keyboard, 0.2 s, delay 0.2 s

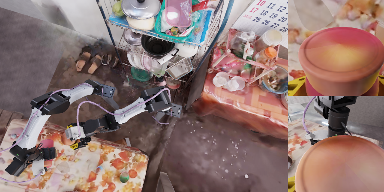R -360 823 -13, -91 18 -36, -37 1 93, 69. L -555 974 -113, -10 97 -21, -96 -15 -24, 71. Camera 868, 0 97 24, 100 0 0

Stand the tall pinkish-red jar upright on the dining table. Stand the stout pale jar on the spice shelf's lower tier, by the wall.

R> d40 r13 w38 e4 x41 L> d26 r9 w6 k9 q5 l5 x40
